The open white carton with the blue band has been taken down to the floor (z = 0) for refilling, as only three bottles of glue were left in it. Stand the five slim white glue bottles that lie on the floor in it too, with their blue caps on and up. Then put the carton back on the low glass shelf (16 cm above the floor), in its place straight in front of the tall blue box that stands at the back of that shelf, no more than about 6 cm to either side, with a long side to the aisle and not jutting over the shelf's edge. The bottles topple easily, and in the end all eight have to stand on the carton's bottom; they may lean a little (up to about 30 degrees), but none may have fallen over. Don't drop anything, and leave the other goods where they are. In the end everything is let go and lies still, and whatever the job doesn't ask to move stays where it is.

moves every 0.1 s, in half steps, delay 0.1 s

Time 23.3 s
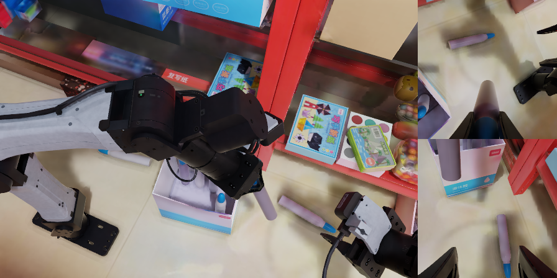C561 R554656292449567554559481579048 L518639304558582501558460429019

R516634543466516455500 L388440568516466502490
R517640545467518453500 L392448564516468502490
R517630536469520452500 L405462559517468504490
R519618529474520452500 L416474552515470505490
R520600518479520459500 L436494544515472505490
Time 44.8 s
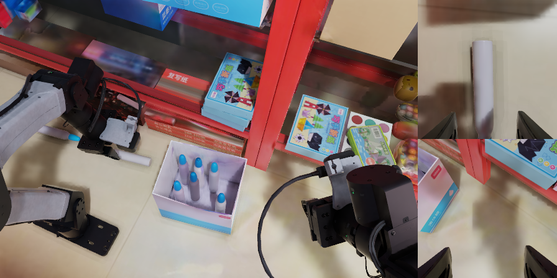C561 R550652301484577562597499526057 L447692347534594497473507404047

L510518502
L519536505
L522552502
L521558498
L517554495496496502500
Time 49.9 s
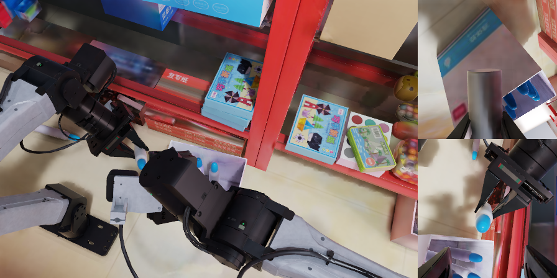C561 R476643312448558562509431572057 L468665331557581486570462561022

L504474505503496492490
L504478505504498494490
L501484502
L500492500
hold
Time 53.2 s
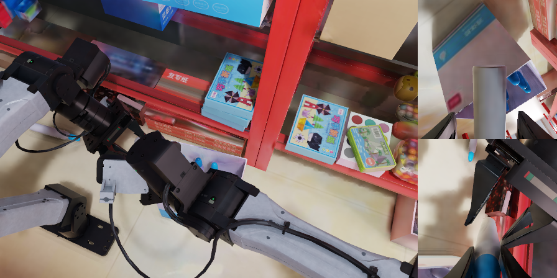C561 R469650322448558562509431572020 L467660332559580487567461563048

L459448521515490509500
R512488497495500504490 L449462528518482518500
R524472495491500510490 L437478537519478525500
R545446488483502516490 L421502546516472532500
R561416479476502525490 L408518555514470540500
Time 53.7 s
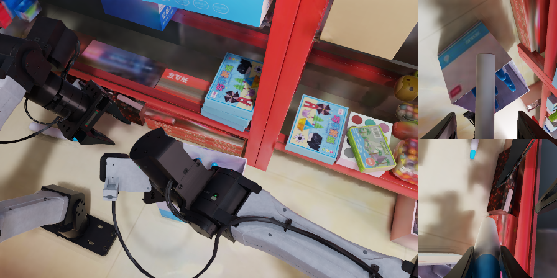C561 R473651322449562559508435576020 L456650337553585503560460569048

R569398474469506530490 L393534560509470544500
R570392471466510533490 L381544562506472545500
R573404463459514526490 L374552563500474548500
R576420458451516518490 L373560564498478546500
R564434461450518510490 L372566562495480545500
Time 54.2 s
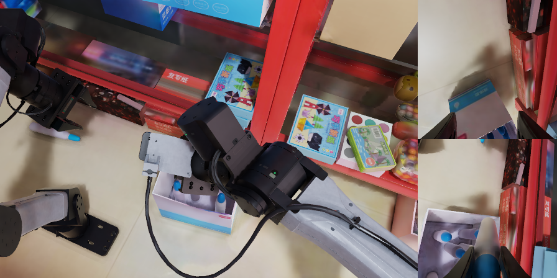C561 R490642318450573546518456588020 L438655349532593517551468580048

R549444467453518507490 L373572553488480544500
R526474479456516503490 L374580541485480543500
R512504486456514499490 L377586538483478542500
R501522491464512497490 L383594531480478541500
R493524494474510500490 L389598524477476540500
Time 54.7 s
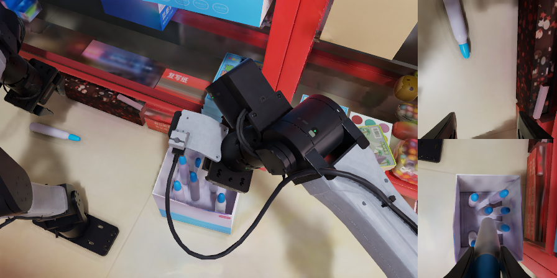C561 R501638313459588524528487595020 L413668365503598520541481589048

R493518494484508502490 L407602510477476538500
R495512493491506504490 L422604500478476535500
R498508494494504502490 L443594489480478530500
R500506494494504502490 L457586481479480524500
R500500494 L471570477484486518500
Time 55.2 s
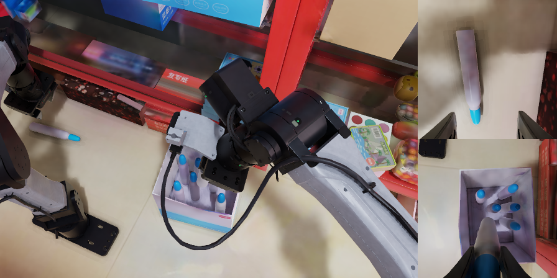C561 R500641313459589521530491595020 L400683370485598514534492594048

R500500494 L478558479488490512500
R500500494 L487542479489494509500
R500500494 L490532480490496506500
R500500494 L492526480489496505500
R500498496 L492526482489496505500
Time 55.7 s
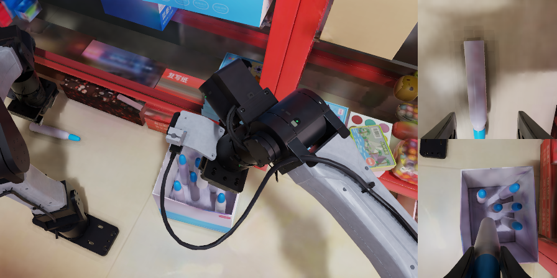C561 R500641312459589520531493595020 L398689370480597511531495595048

R500496496 L492526482489496505500
R501494497 L492524482489496505500
R501494497 L494520485493498503500
R501494497 L494510492
R501494497 L498506494
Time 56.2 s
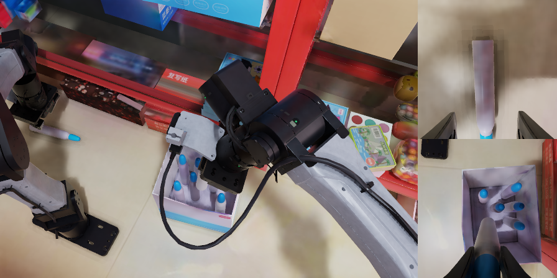C561 R500641312459589519532494595020 L397692368479598507530500595048

R502496499
hold
hold
hold
R497516503496498495490 L493518503
R492532506490498491490 L485538506
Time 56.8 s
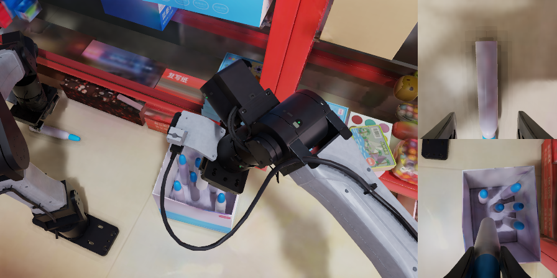C561 R500641312459589520532494595020 L397692368478597507529500596048

R486560512483498485490 L486556504
R478586520479498481490 L489562500496504500500
R476602521482498484490 L493556499496506500500
R482606514488498488490 L493548499496506500500
R489608505492498490490 L495534498497506499500
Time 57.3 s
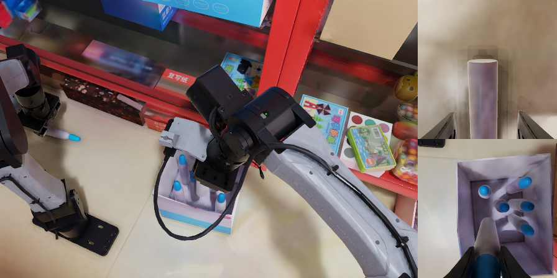C561 R497655315465593512531499595020 L394705369478597507528499596048

R497610497492498490490 L495526498
R500596496495498493490 L497514499
R503582492496498495490 L502506499
R503564492 L504504498
R501552493 L502504499
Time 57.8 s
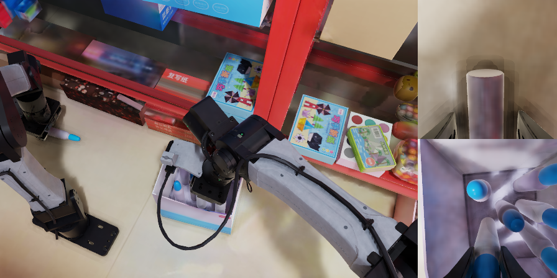C561 R497675315468594508531502595020 L393707369478597507528500596048

R500540494 L504504498497504499494
R500534494 L502502499497504499494
R498526494 L504502498499502498460
R497520497 L504504498499502498460
R495520498 L504504498498502496479
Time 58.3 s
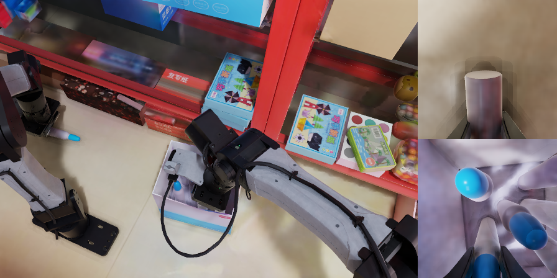C561 R497681315467594509531502595020 L392707369477597507529500596022

R497520497 L504502498498502496479
R497520497 L507482497499502498479
R498520496 L510460498
R498520496 L513428499502498490490
R498520496 L512398514512496486490
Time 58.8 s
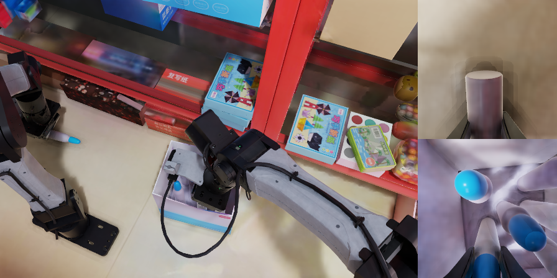C561 R497681315467594509531501595020 L395706364481598499530507595022

R498520496498498496514 L520380528525492483490
R501520497498498496508 L532380526528490478490
R503518497498500494505 L561390505526488470490
R502508499 L581398497527486465490
R496492506 L600404487525486461490
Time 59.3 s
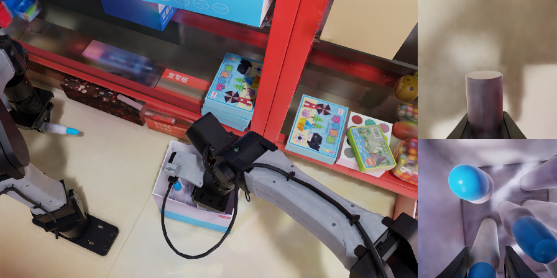C561 R497683315468594509531502595027 L403689360497600501526499597022

R489482511 L612410484526484459490
R486462512 L622416480524486458490
R483442516 L627422473521486457490
R484422513506498504500 L631430465518486454490
R489416509506498504500 L632436458514484451490
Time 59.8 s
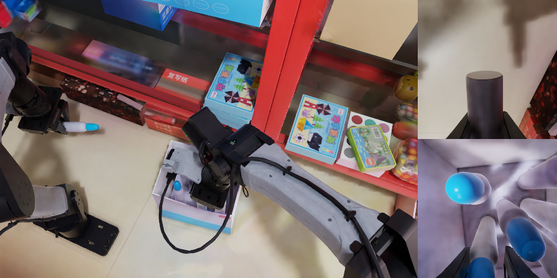C561 R497679316470595507532503595027 L424675353521597511519485597022

R488414507505510511531 L633442449509484449490
R486416508503520518531 L631444446505486448490
R482406508499538529515 L619448447501486450490
R477390507496554538500 L608450447497486451490
R468364507495568550500 L590456452494488455490
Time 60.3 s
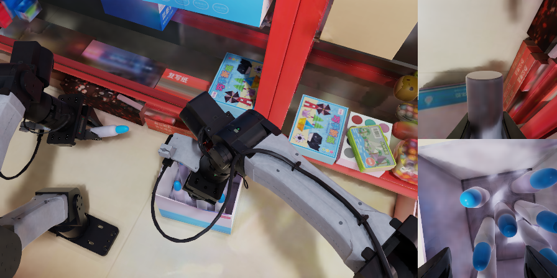C561 R496670317467594509541506591057 L445667344543589517512476596022

R458346509494578559500 L576460460494490459490
R451340512491584562500 L559466469493490468490
R447346507487586564500 L545472473494492474490
R447362507485584563500 L529478481494494481490
R456376509485584558500 L519482488496496486490
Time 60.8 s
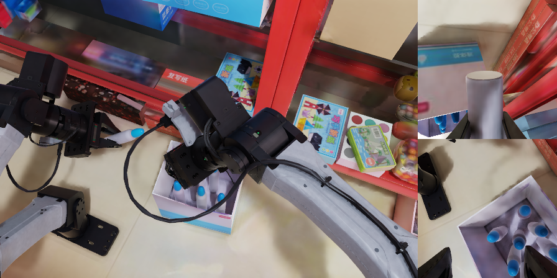C561 R486650320448581527573526563057 L456662338557580518504475597022

R466398516485580554500 L514484492500498489490
R472416522488576548500 L512486493501500491490
R480440526489564541500 L512486493502502490490
R485460526491556536500 L512484493502502490490
R490480524495538524500 L510488494501502493490
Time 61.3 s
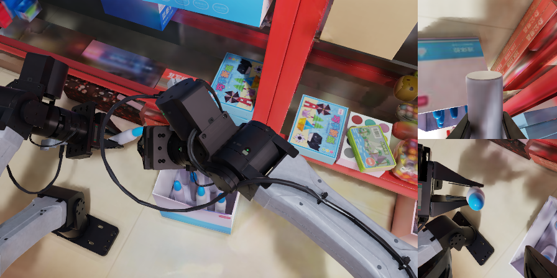C561 R476640324443569544582551526057 L457661337559579518501477597022

R494500518495524513500 L507492495
R498500512498514505500 L504494498
R499500507499510503500 L500496500
R500498504501506502500
R499496503
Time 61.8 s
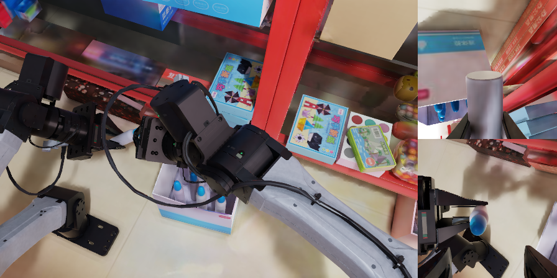C561 R475640326444566550580558515057 L458660336561577518501477597022

R500494500
R500496500
R500494500
R502494499
R502494499
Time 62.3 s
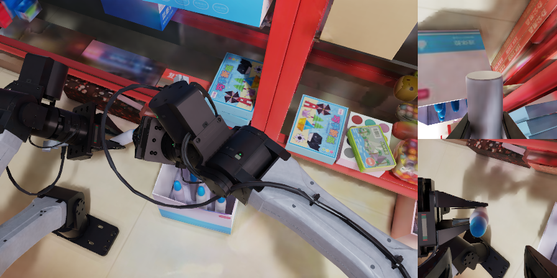C561 R475640326444566551581558514057 L458660336561577518501477597022

R502494499
R502494499
R500496500
R502494499
R483506505 L501498502
R466516512
R455532523
R452544535
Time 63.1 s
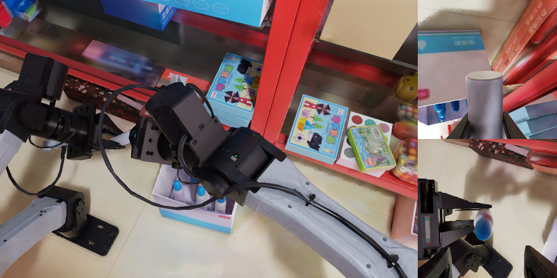C561 R471642327444565551580558514057 L458660336561577518501477597022

R461530536
R469512530
R479494522
R487486516
R490484513
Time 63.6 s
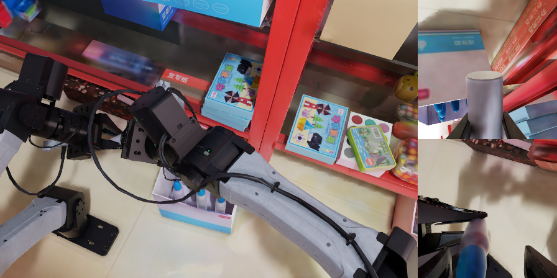C561 R467649331445567550581557514057 L458660336561577518501477597022

R492484512
R492486512
R491486510
R495492509501502502492
R496496506500502500492
R500500504499500498460
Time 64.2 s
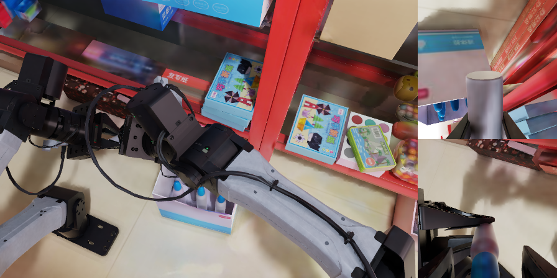C561 R466647332444565551580558514052 L458660336561577518501476597022

R503502501497500499460
R504504498497500499469
R501502497497500499479
R501502497497498499480
R501502497498500501480
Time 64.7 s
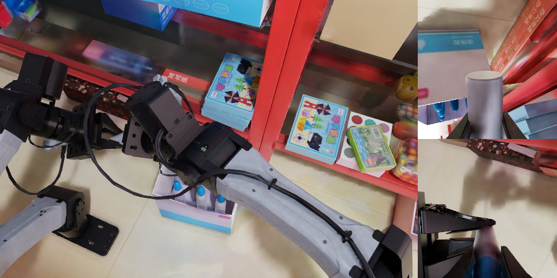C561 R466647333445565552581558514021 L458659336561577518501476597023

L498500501500498500526
L498500501500498500526
L488486496501500502521
L477472492
L475470493505508502500
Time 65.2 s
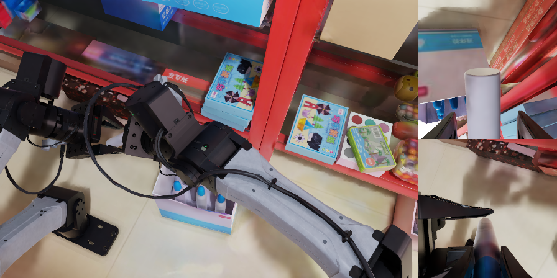C561 R466647333445565552580558513021 L457658336561577519500476597048

L482476494513518501500
R517494495502498495490 L491484495524534505500
R532484489505496491490 L496488495534544508500
R559464480509494485490 L495488498544558512500
R581434475516492482490 L493490499550566516500
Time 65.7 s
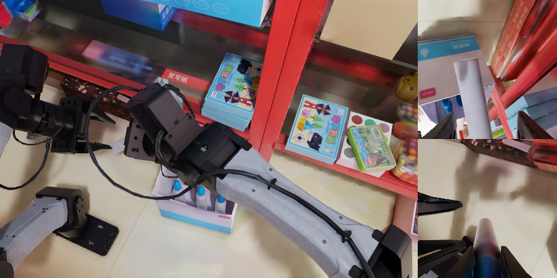C561 R468649331447569550583555512021 L453654336559578521514465593048

R604406474525490481490 L493490503558576519500
R617398475529488477490 L492492506562582524500
R626418474528488469490 L490494508566586524500
R626438474523488462490 L489496509567588526500
R616460476518490460490 L489498509569588530500
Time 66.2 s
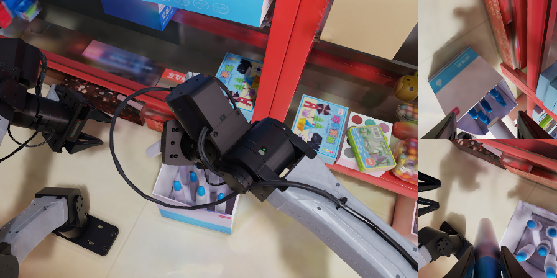C561 R490636323456574551590538522021 L451652337558578523559440554048

R604466481516492461490 L490498508571590529500
R585470486510494466490 L489498511571590531500
R573470489505498470490 L491498515571590531500
R552476500500500478490 L492498516571590531510
R536494509490504482490 L490498517571590531510
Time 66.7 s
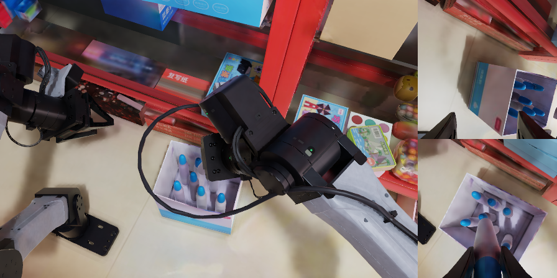C561 R507636316474585546596517524021 L449652339557578525582444489053

R520514518488504486490 L492498516571590531505
R508526518487502490490 L492498518571588531500
R502520514494500496490 L494498516568582528500
R501510508 L495498513560576525500
R502502506 L498498510552566520500
